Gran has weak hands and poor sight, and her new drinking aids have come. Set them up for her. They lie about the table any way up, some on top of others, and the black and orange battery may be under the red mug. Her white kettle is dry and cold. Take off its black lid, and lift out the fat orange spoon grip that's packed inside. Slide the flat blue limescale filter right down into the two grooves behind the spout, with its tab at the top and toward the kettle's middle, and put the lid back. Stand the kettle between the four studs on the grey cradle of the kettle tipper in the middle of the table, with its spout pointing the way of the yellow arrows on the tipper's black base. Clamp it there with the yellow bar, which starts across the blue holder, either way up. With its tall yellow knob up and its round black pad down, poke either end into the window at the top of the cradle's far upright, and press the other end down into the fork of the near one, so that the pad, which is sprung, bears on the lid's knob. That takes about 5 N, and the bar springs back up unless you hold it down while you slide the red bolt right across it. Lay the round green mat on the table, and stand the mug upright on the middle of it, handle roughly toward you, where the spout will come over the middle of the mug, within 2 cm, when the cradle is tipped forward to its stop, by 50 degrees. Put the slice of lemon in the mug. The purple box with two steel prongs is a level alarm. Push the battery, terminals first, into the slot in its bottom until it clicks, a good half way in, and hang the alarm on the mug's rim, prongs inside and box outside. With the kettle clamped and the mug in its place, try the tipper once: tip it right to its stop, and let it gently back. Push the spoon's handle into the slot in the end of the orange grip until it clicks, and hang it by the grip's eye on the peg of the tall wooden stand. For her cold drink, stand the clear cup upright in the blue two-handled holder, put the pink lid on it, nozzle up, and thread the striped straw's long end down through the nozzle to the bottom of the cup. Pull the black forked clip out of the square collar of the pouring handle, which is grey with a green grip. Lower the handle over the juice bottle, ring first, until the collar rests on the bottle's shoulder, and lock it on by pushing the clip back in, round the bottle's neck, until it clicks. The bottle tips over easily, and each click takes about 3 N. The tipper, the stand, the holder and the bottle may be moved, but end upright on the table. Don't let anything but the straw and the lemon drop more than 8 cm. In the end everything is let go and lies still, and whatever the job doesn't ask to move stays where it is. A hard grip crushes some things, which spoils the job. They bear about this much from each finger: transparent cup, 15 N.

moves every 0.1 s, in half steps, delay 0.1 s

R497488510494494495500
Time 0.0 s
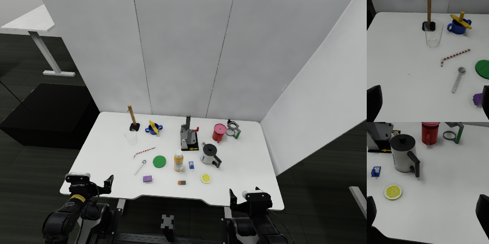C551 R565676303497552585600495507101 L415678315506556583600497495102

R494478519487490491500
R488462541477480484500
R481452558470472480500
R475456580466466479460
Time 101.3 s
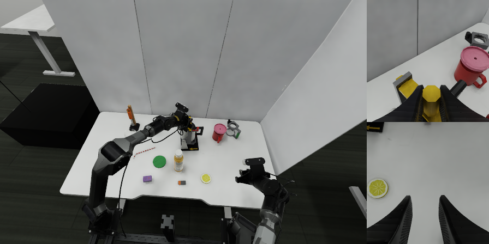C551 R573684326492576564599499514026 L513683401559555559573493432016

L498512496514500501490
L498512496512500501490
L498512496510500501490
L498512496508500501490
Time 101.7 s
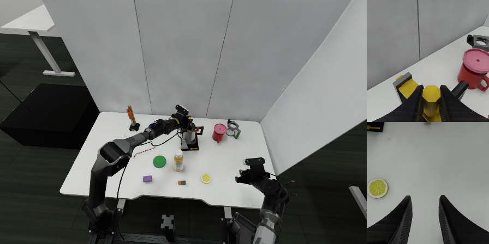C551 R573684326492576564599499514026 L513684401560550563573498432016

L498510496
L498510496
L498508496
L498508496
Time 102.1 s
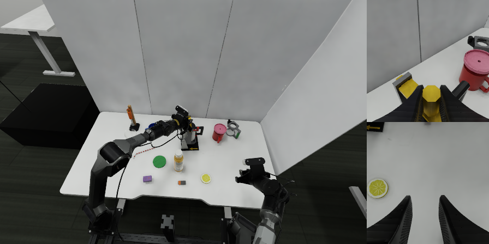C551 R573684326492576564599499514026 L514684401560548564574499432016

L498508496
L498508496
L500508498
L500508498
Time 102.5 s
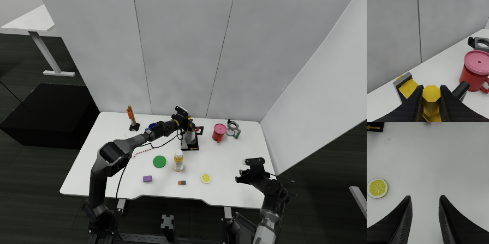C551 R573684326492576564599499514026 L513684401560548565574499432016

L500506498
L498506498
L498506498
L498506498
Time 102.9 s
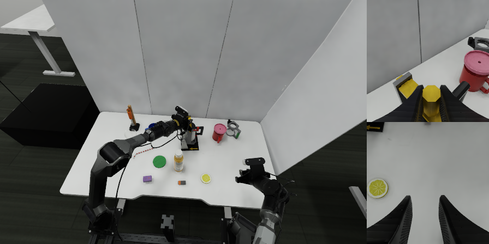C551 R573684326492576564599499514026 L513684401560548565574499432016

L500506498
L500506498
L500506498
L498506498
L498504498
L500504498
L500504498
L500504498
R527502508499508494500 L498508500
R553506513497518486500 L498510500
R595502530500532474500 L500510498
R626496545505542463500 L500510498
R634476565516540454500 L500510498
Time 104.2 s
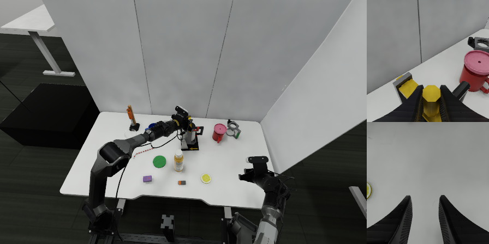C551 R582685328505578562600492503026 L513684401560547565574499432016

R631460581526534452500 L500510498
R605440603538520453500 L500508500
R579426620546506456500 L500510500
R532422634551488463500 L500508500
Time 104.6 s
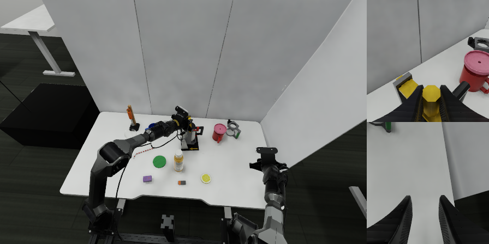C551 R603681341534566567593468484026 L513684401560547565574499432016

R496422639554476471500 L500508500
R451430635553462483500 L500508500
R423440627547452492500 L500508498
R393456608540442503500 L500508498
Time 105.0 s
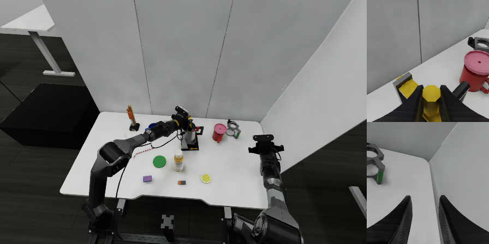C551 R602672364532541585590459486026 L513684401560547565574500432016

R370470594533436511500 L498506500
R350486571524430518500 L498506500
R346496553516430523500 L500506498
R342508530508430527500 L500506498
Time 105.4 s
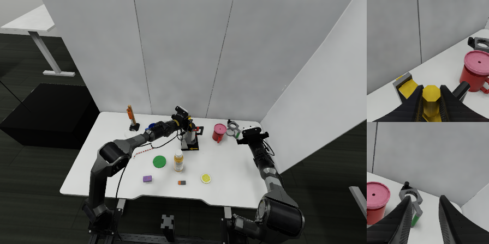C551 R583669379498527596593465511026 L513684401560547565574500432016

R338518512500428528500 L500506498
R341526490493428531500 L500506500
R343530475487428531500 L500504500
R355534466480434530500 L500504500
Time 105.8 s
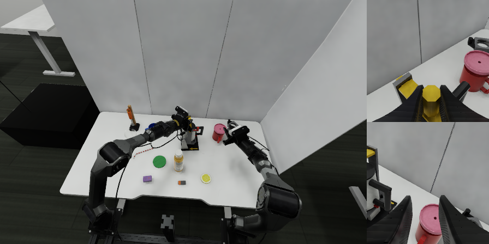C551 R557674382458525587586480547026 L513684401560547565574500432016

R364536464476440528500 L500504500
R388528486484458519500
R411520510491476511500
R447506515499490506500
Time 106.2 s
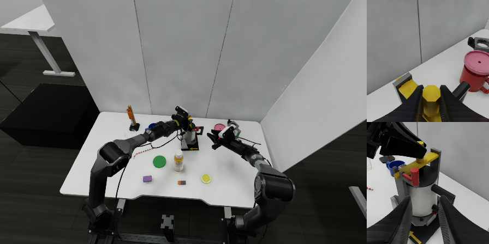C551 R536681379431527567570498572026 L513684401560547565574500432016

R477498508
R494494505
R500494502
R502494502
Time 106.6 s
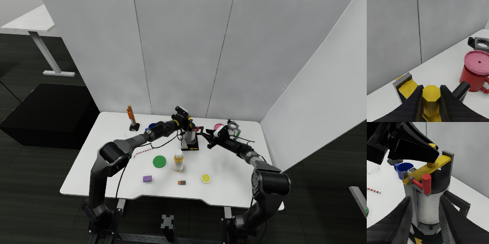C551 R531682380428526565567500574026 L513684401560547565574500432016

R502494502
R500496502
hold
hold
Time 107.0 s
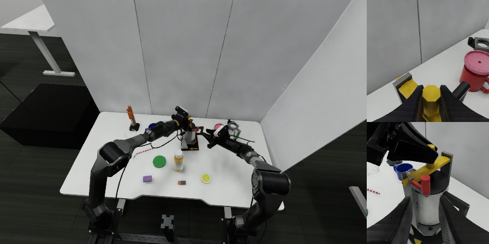C551 R531681380429525565568500574026 L513684401560547565573500432016

hold
hold
R485502511
R470506525
R461512536
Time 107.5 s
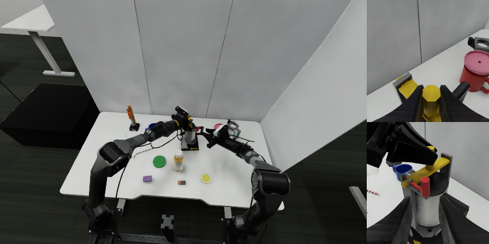C551 R530681381429525566568500574026 L513684401560547565573500432016

R457516540
R465514533
R472512525
R485508513
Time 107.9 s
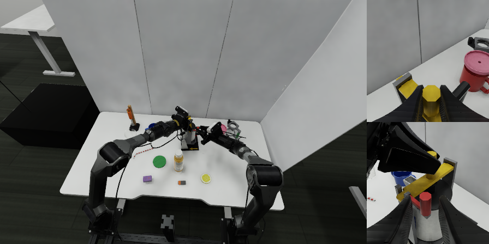C551 R524683387429525565568500574026 L513684401560547565573500432016

R495506506
R498504502
hold
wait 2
R498502500500498500474
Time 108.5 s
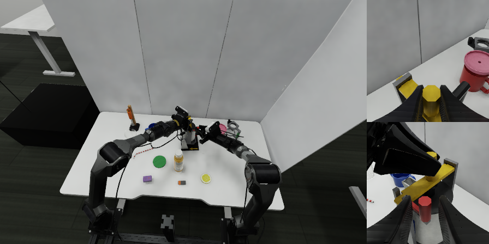C551 R522684388429525566568500574026 L513684401560547565573500432016

R500502500500498500474
R498500498500498500489
R500500500500500500489
R500500500500500500489
R492500499
R482500498
R478500498
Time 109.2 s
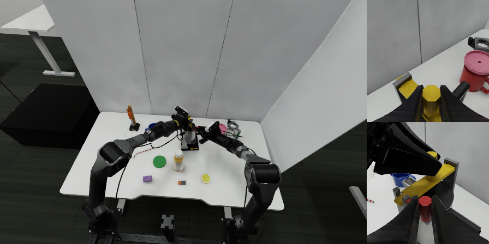C551 R522684389429525565568500574012 L514684401560547565573500432016

R476500498
R480500498
R482500498
R486500499
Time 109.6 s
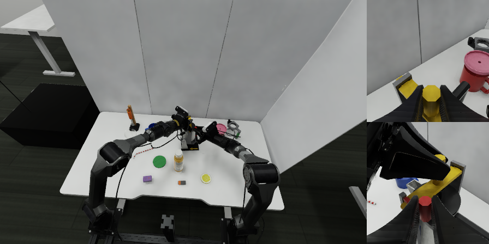C551 R519684388429525565568500574012 L514684401560547565573500432016

R492500499
R496500498
R496500498
R498500500
R502500500
R500500500500500500514
R500500500500500500513
